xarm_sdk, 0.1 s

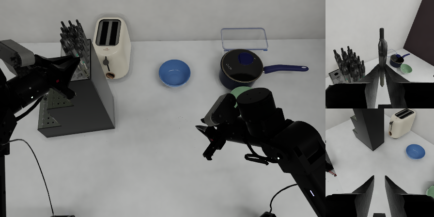R 247 -93 309, 40 61 -68, 79 -61 -8, 21. L 344 199 452, 76 -61 -23, -60 -79 14, 9. Camera 0 0 902, 44 1 -90, 0 -100 -1
right.set_servo_cartesian([246.5, -92.8, 309.3, -173.7, -46.8, 47.9])
right.set_gripper_position(202)
left.set_servo_cartesian([344.0, 198.5, 451.6, 148.0, -74.2, -6.0])
left.set_gripper_position(90)

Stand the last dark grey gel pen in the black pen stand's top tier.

right.set_servo_cartesian([246.3, -92.6, 309.4, -173.7, -46.8, 47.9])
right.set_gripper_position(210)
left.set_servo_cartesian([346.3, 229.2, 442.9, 168.4, -76.5, -27.6])
left.set_gripper_position(0)
